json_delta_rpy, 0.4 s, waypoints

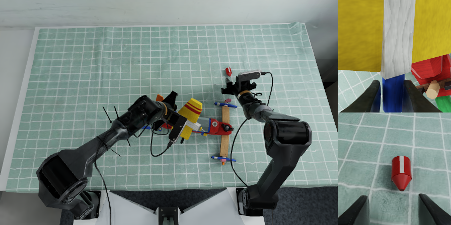R 491 -288 50, 84 12 -52, 16 -99 3, 40. L 302 -14 159, 32 -29 -90, -76 50 -43, 17. Camera 6 0 928, 36 -1 -93, -2 -100 0

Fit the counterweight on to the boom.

{"right": {"position": {"x": 60.1, "y": -4.5, "z": -35.1}, "rotation": {"roll": 1.0, "pitch": -1.6, "yaw": -2.1}, "grip": 0.39}, "left": {"position": {"x": -0.2, "y": 0.0, "z": 0.0}, "rotation": {"roll": 0.0, "pitch": 0.0, "yaw": -0.1}, "grip": 0.04}}
